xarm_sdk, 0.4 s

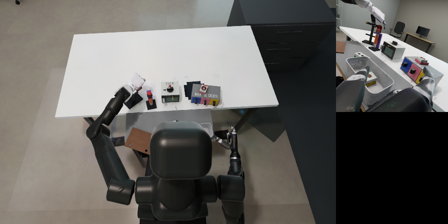R 321 -265 153, 70 71 -1, 68 -67 30, 92, tips 1 72 171, 2 176 175, -12 94 122, -29 102 125, -45 106 121. L 632 203 162, 41 25 -88, 68 -72 11, 62, tips -4 92 160, -3 175 160, 11 110 106, 31 106 108, 49 108 108. Camera -92 20 1174, 46 0 -89, -2 -100 -1
right.set_servo_cartesian([321.4, -265.0, 153.3, 92.0, -72.5, 133.4])
right.set_gripper_position(850)
right.move_thumb(0.7, 71.8, 171.3)
right.move_index(1.5, 176.4, 174.9)
right.move_middle(-12.2, 94.0, 122.2)
right.move_ring(-29.0, 101.9, 124.9)
right.move_little(-45.5, 105.6, 120.7)
left.set_servo_cartesian([631.6, 202.6, 162.2, 173.0, -27.7, 46.5])
left.set_gripper_position(596)
left.move_thumb(-3.6, 92.4, 159.6)
left.move_index(-3.2, 175.4, 160.4)
left.move_middle(11.3, 109.8, 106.2)
left.move_ring(30.7, 106.0, 108.0)
left.move_little(49.2, 108.3, 107.8)

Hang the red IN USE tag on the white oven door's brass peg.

left.set_servo_cartesian([632.3, 209.0, 162.9, 172.7, -28.0, 47.3])
left.set_gripper_position(552)
left.move_thumb(-3.6, 92.3, 159.6)
left.move_index(-3.2, 175.4, 160.3)
